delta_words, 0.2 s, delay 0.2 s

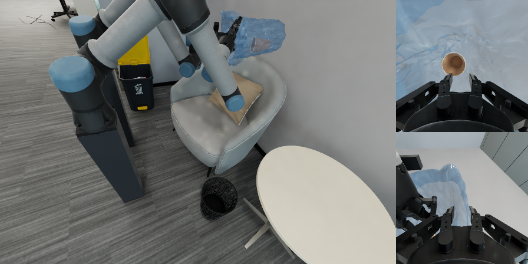R 205 173 850, 42 -52 74, -1 -82 -57, 33. L 269 265 927, 100 -3 4, -2 -94 -34, 38. Camera 1242, 8 74 67, 99 -11 0

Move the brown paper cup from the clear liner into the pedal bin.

R right 0 close 33 L right 24 near 6 tipaway 21 ccw 5 tipright 2 open 1
